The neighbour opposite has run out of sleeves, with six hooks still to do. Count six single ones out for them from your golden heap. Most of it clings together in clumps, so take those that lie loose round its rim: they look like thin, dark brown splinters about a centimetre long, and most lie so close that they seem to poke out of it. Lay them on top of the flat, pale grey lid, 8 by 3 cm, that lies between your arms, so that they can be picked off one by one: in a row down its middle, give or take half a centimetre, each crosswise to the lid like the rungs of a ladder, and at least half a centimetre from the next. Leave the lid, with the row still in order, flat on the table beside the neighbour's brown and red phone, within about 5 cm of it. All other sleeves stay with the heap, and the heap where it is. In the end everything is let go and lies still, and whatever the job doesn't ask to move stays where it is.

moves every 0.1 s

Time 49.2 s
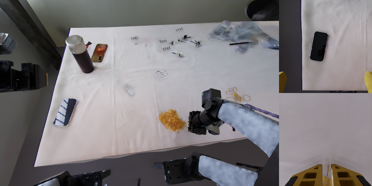C560 R570643289500600501480501402007 L423569297494590544599499515093

R499505499
R499505498
R499505498
R499504498
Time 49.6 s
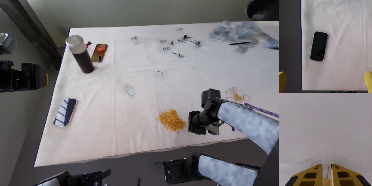C560 R570644289500600500480500402007 L423569297494590544599499515093

R499503498
R500501499
hold
R500501499500500500493
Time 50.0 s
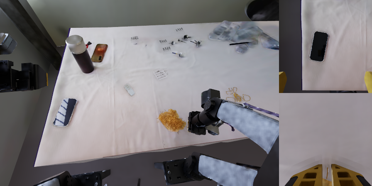C560 R570644289500600500480500402004 L423569297494590544599499515093

R500501499500500500493
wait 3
R499494500
R499487500
R500481500
R500474500
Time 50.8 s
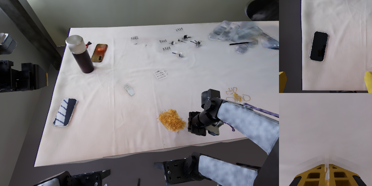C560 R570644288500600499480499402001 L423569297494590544599499515093

R493470508
R486469514501498500500
R467472525500493500500
R453475533500490500500
